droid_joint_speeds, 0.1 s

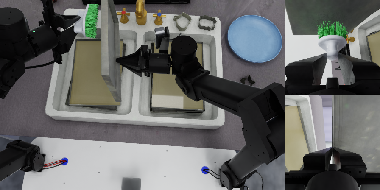R joints 30 101 49 43 -53 82, 290 51 185, 5 100 -8, 3 8 100, 2. L joints -13 64 58 -17 20 -92, 347 161 276, 75 -53 -39, -42 7 -90, 23. Camera -14 -32 816, 31 2 -95, 7 -100 1

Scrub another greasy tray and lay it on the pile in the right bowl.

[0.05, -0.26, 0.24, -1.42, 0.46, -0.70, 1.00, 0.39, 0.00, 0.20, -0.73, 0.26, 1.42, 1.00]
